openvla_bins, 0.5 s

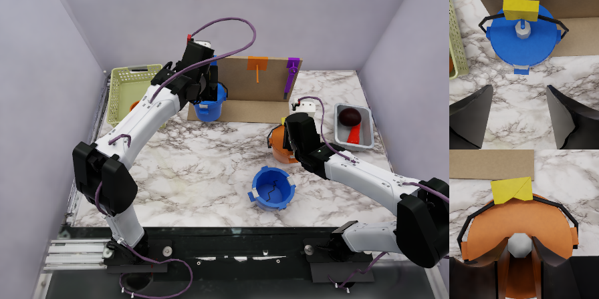R 226 -46 855, 7 -47 88, 100 1 -7, 26. L -78 -181 793, 4 -35 94, 100 6 -2, 66. Camera 852, 0 -49 -87

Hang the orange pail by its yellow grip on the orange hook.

160 159 113 128 122 120 0 128 128 128 128 128 128 188
